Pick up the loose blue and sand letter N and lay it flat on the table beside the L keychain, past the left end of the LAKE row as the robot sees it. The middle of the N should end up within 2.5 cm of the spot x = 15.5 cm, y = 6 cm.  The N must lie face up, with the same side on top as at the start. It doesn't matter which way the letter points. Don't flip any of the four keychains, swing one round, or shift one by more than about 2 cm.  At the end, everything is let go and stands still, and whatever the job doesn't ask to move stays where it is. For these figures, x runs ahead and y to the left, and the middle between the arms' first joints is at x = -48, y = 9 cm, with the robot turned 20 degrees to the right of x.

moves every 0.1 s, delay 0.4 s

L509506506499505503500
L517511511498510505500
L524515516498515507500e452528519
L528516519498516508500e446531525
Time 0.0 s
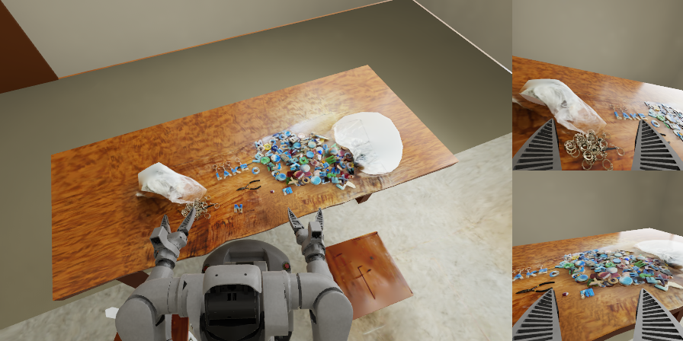C558 R549770370498536593600503500119e531728208 L421769367501536593594469511119e436728204

L521511514499511505500
L519510514499512506500
L524515516497515508500
L517510512498511505500
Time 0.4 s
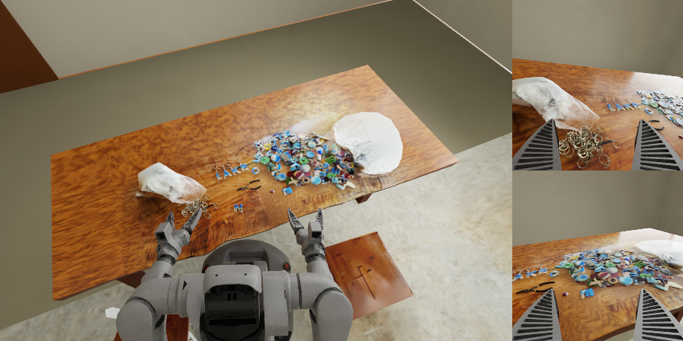C558 R549770370498536593600503500119e531728208 L428774372512539591597476498119e426735209

L516509513499511506493
L523515516498515508493
L527516519497518509490
L525515520497518509494
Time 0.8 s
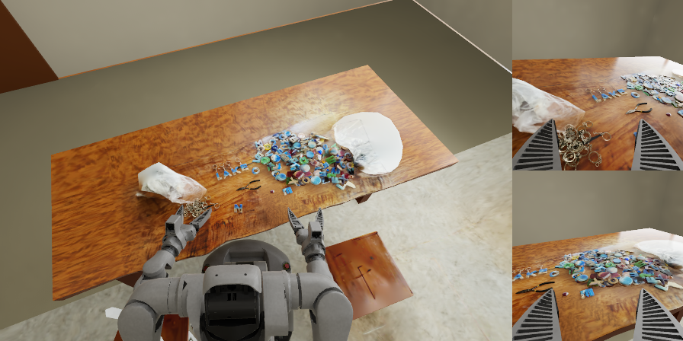C558 R549770370498536593600503500119e531728208 L436779377524544587597484481119e411744220

L524513519497517510491
L524513518496517510493
L522512518496517510490
L520510519497517510494
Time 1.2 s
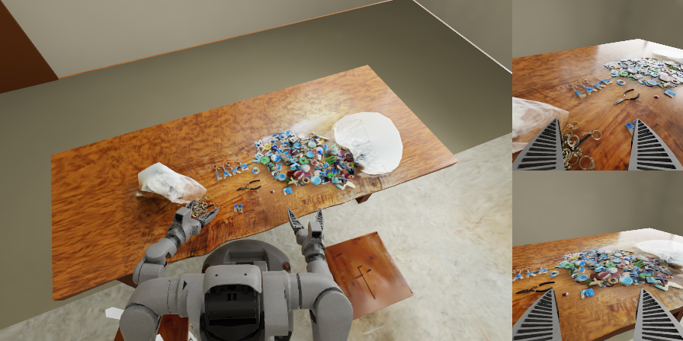C558 R549770370498536593600503500119e531728208 L446785383537550578592492461107e397751236

L518509518497517510491
L516508517496516511493
L515506516496516511490e480470571
L513503517497516511493e485465569
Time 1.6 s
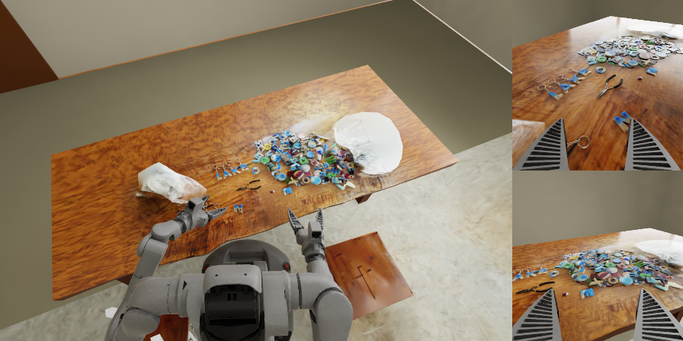C558 R549770370498536593600503500119e531728208 L457792389548560563580500440094e383751261

L508502518497515511489
L509500516497514511492
L509498516497513512489
L508496516497513512493
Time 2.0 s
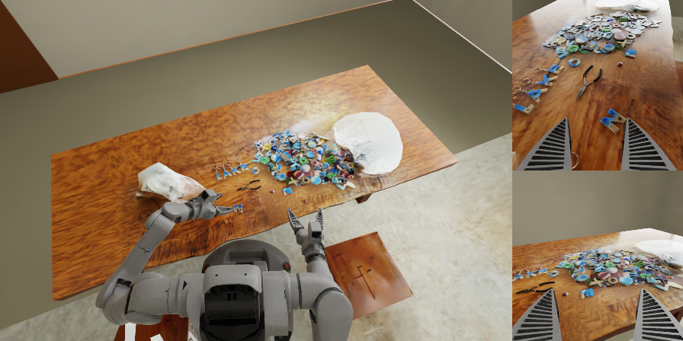C558 R549770370498536593600503500119e531728208 L467798391553572545562503421080e375743289

L507494516498513512490
L507493515498513513494
L508492512498512513500
L509491512498511513500
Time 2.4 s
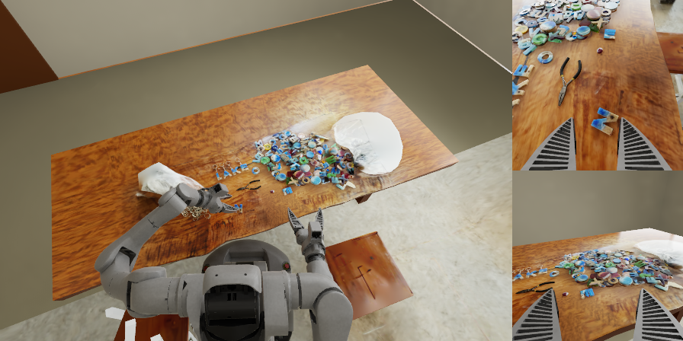C558 R549770370498536593600503500119e531728208 L473803392550583525541503409065e375731313

L509493507498510514500e537457544
L508492507499510515500e541456540
L506489510501506509500
L506491508501504508500
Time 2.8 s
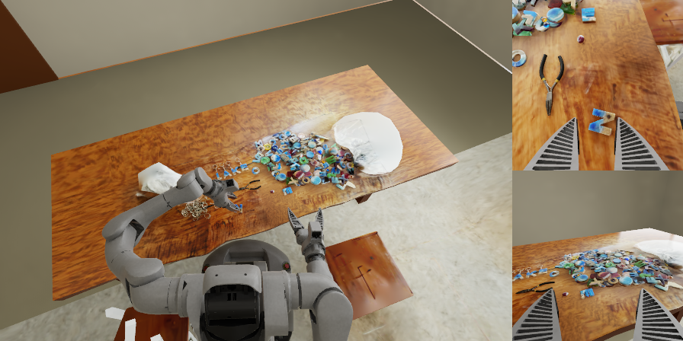C558 R549770370498536593600503500119e531728208 L476805392536593510522502402056e384717334

L503500499499505510500
L505497501500506509500
L504496503501503506500e522477510
L503497502500503506500e523477509
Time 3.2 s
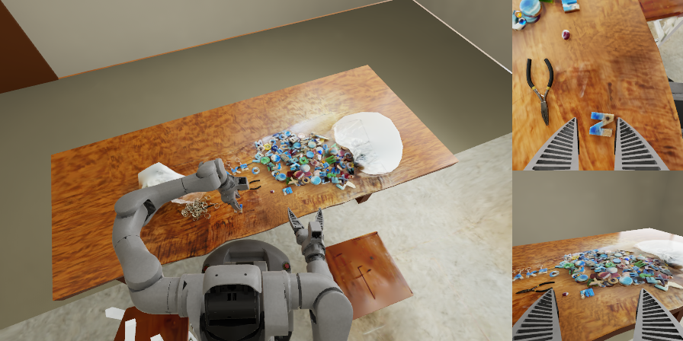C558 R549770370498536593600503500119e531728208 L478805392520598503510501401056e397703348

L502497503501503508500
L505497500500504508500
L504498499500503506500
L503497503
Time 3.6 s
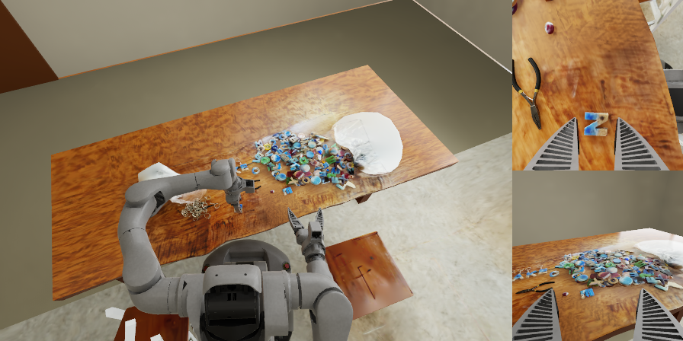C558 R549770370498536593600503500119e531728208 L479806390509600500504499400056e407696353

L501498502e504492501
L499499502e501493500
L500498503
hold
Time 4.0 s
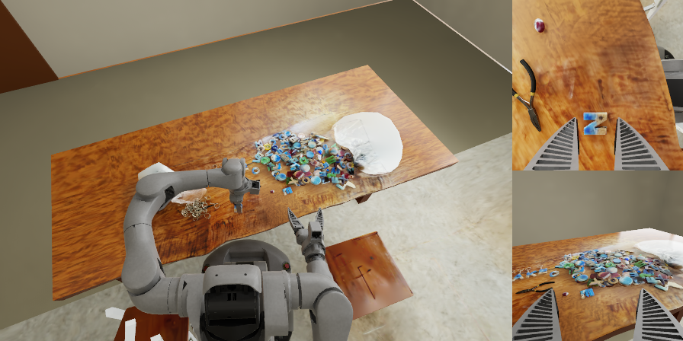C558 R549770370498536593600503500119e531728208 L480805390500600499499499400056e416691356

hold
hold
hold
L500507500
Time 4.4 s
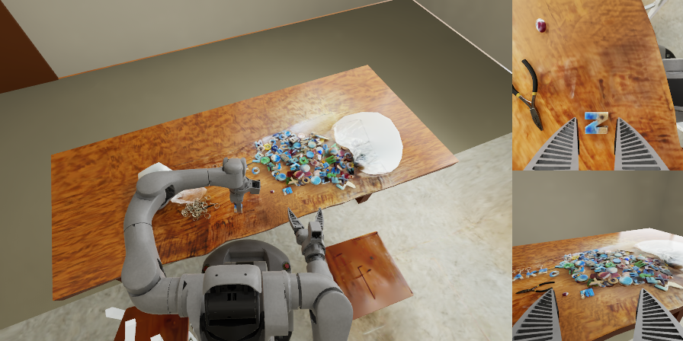C558 R549770370498536593600503500119e531728208 L480805390499600499500499400056e417690356

L500513501
L500515500
L500514500
L500511500
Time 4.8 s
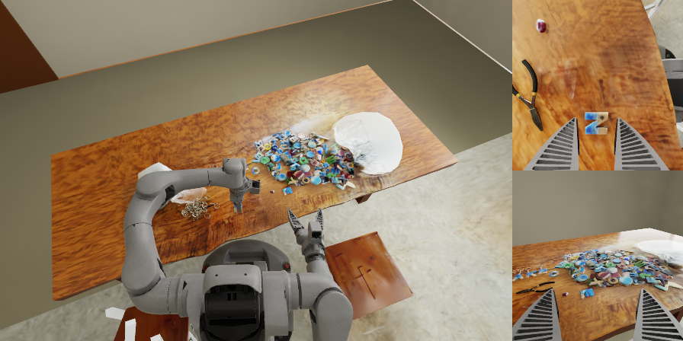C558 R549770370498536593600503500119e531728208 L480805390499600499500499400056e417690356

L499509500e502498500
L499505501e502495501
L501500503
L501500501500500500471
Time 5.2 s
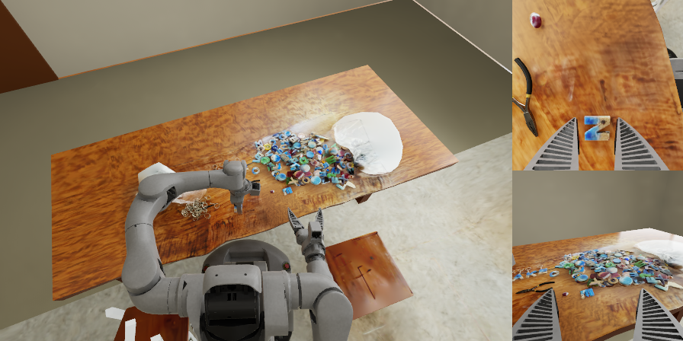C558 R549770370498536593600503500119e531728208 L480810390499600499500499400056e418692356

L500501500500500500471
L500500499500500500489
L500500499500500500491
L500500499500500500491
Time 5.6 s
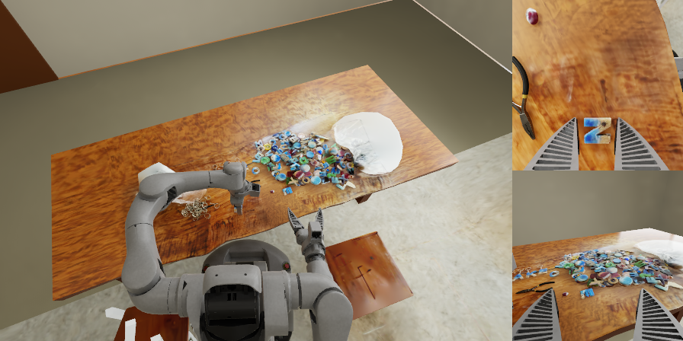C558 R549770370498536593600503500119e531728208 L480812391499600499500499400048e419692356

L500500499500500500491
L500495499
L499490500
L497483503
L495478505
L497485504e498482500
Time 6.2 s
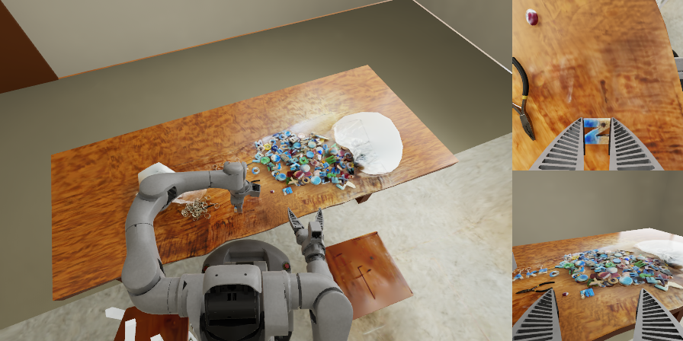C558 R549770370498536593600503500119e531728208 L480812391499600499499499400038e419692356

L499494502e500489500
L500497504
L501499502
hold
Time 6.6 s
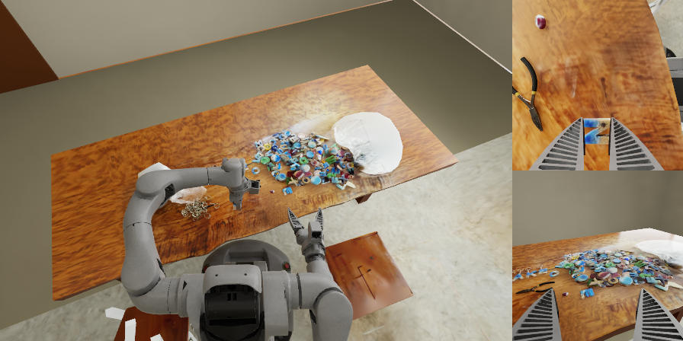C558 R549770370498536593600503500119e531728208 L479807391499600499500499400038e418688356

hold
L491497510500499500490
L482494518500498500490
L475493524501496500490
L473494527501496500490
L476496523
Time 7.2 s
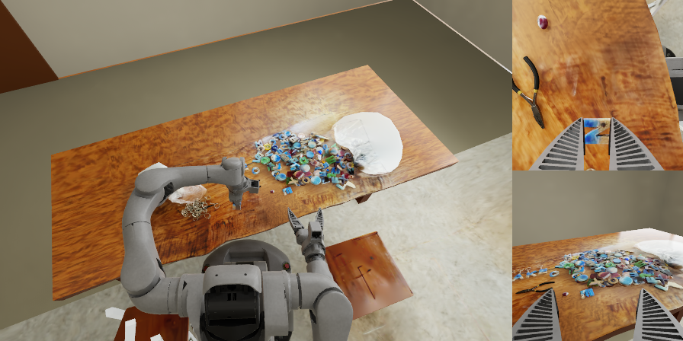C558 R549770370498536593600503500119e531728208 L478805392499600499500499400038e417685356

L476496524500498500490
L474497525500497500490
L473497526501497500490
L473498525500498500490e498491499
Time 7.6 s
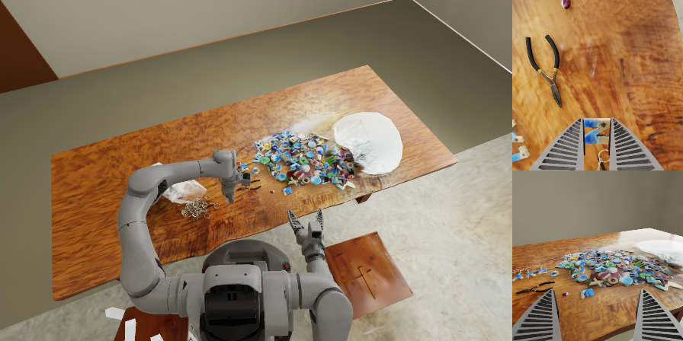C558 R549770370498536593600503500119e531728208 L469804400499600499504499400038e414682355

L472498525500497500490e500492499
L476495526501497500490
L475499524
L472501525500498500490
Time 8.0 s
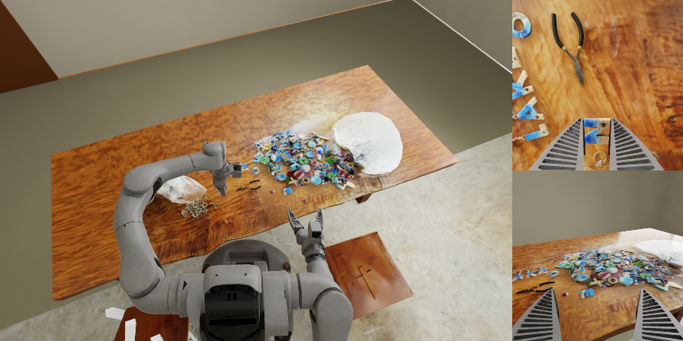C558 R549770370498536593600503500119e531728208 L459803409499600499507499400038e411680355

L474501524500497500490
L478506520500497500490
L482510515
L485511511499498500490e512505503
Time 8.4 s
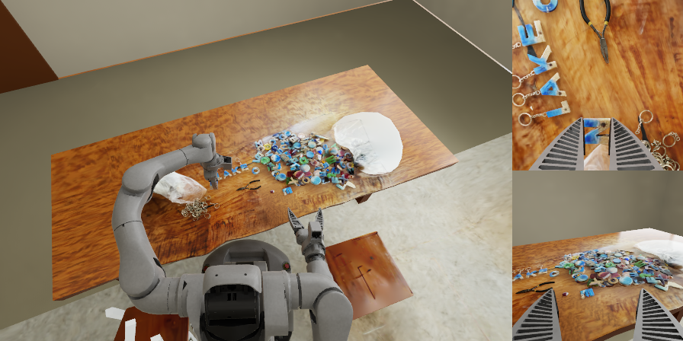C558 R549770370498536593600503500119e531728208 L448802419500600499510499400038e412679355

L490507506e512501502
L498505506501499500490
L500508504501498500490
L499511500
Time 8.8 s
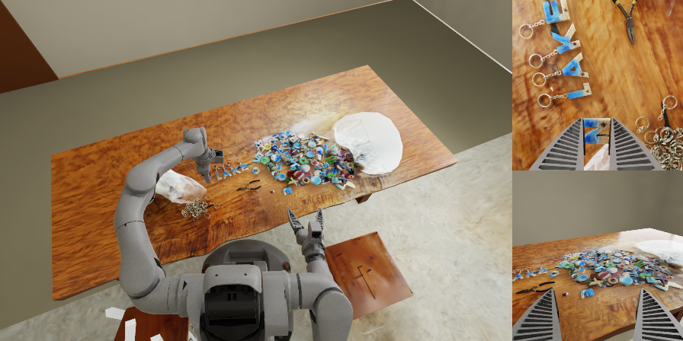C558 R549770370498536593600503500119e531728208 L439805426500600499514499401038e414681355

L499510499
L500507499
L501506499
L501506500e508501501
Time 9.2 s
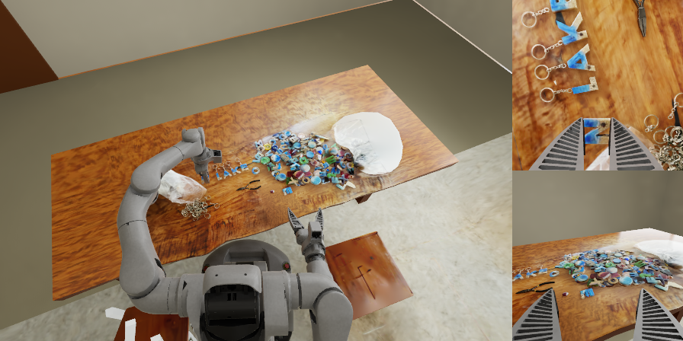C558 R549770370498536593600503500119e531728208 L437807429500600500516500401038e417683356

L501507500e509501501
L501501502
L501502500
L500503499
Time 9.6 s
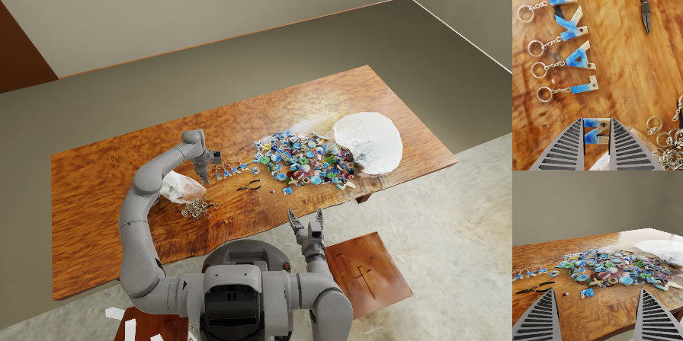C558 R549770370498536593600503500119e531728208 L437810428500600499517499401038e418684356

L500503499
L500502499
L500502499
L501502498
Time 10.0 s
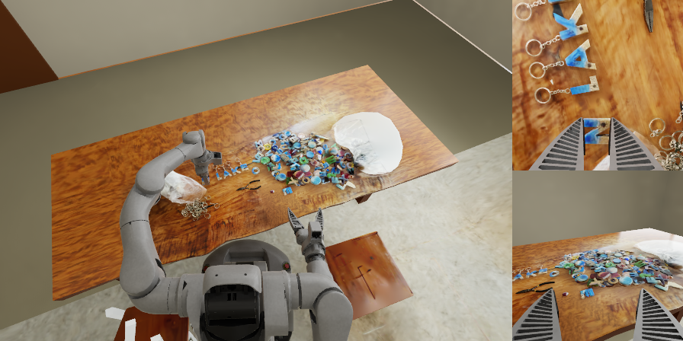C558 R549770370498536593600503500119e531728208 L437811429500600500516500401038e419684356

L501502498
hold
hold
L500500499500499500520
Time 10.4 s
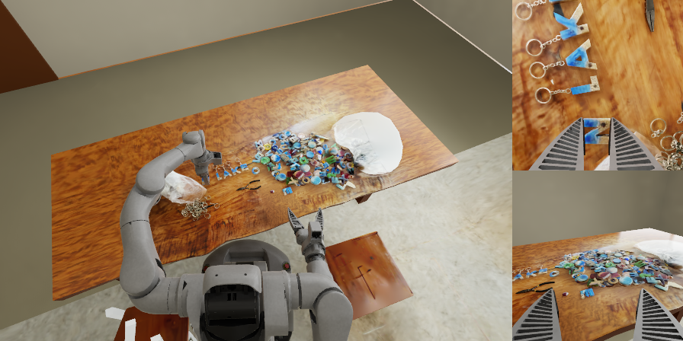C558 R549770370498536593600503500119e531728208 L437812429500600500516500401038e420685356

L500499499500499500520
L499490500500500500514
L499480501
L499463501
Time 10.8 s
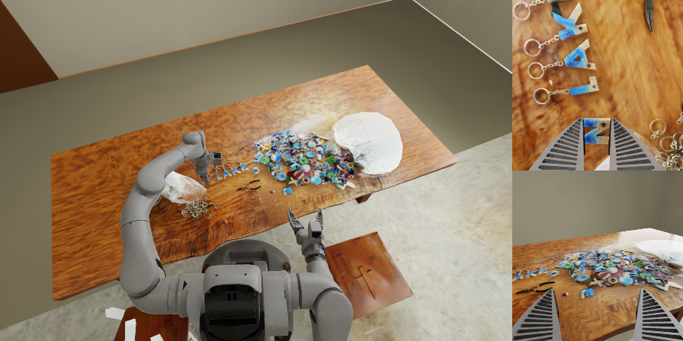C558 R549770370498536593600503500119e531728208 L437812429500600500516500401040e420685356

L499451501
L499466503
L499487503
L499498500
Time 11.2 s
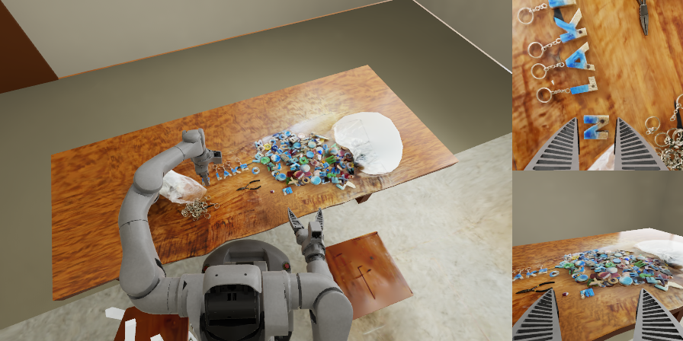C558 R549770370498536593600503500119e531728208 L437807428500600499516499401055e418682356

hold
hold
hold
hold
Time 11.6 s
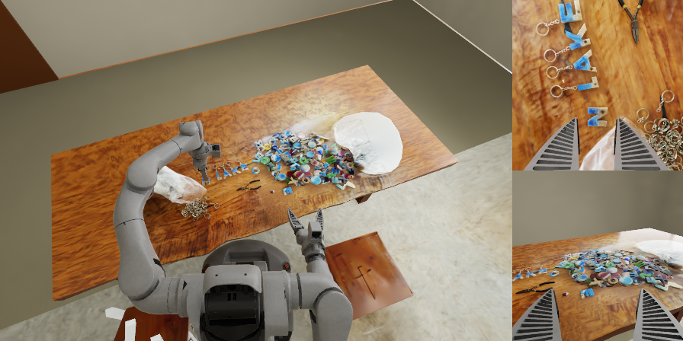C558 R549770370498536593600503500119e531728208 L437797429500600500516500401055e416675355

hold
hold
hold
hold
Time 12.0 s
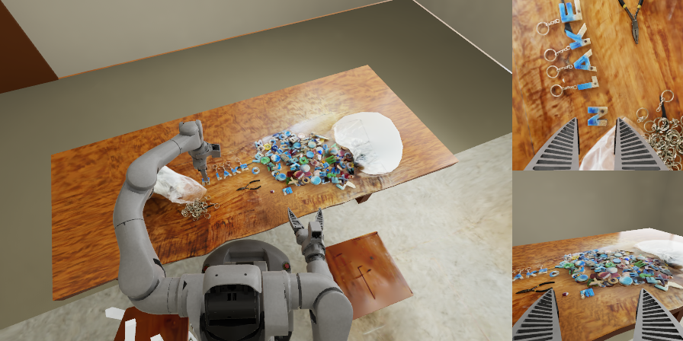C558 R549770370498536593600503500119e531728208 L437797429500600500517500401055e416675355

hold
hold
hold
hold
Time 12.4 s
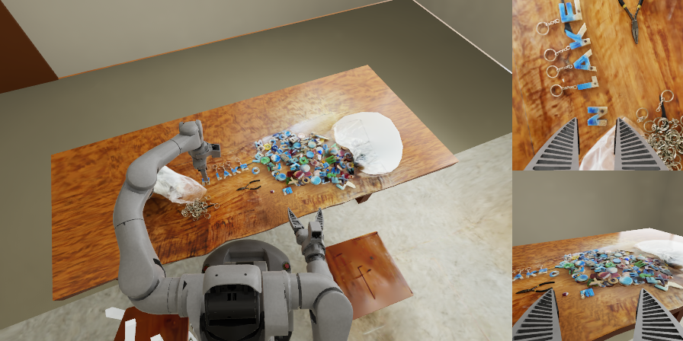C558 R549770370498536593600503500119e531728208 L437797429500600500517500401055e416675355

hold
hold
hold
hold
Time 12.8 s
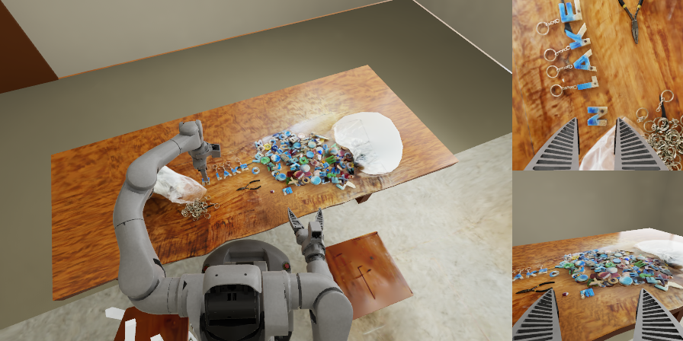C558 R549770370498536593600503500119e531728208 L437797429500600500517500401055e416675355

done
